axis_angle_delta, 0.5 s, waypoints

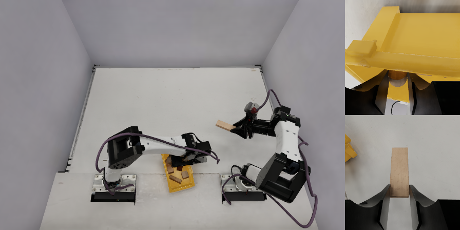R 214 -259 168, 42 81 -41, 87 -49 -8, 30. L 102 30 53, 16 12 -98, -97 -13 -18, 29. Camera -169 29 963, 50 0 -87, 0 -100 0

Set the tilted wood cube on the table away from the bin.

right gripper: 0.0
left position: -1.2 -0.8 5.0; rotation: -0.99 0.02 -0.13 4.6; gripper: 0.0
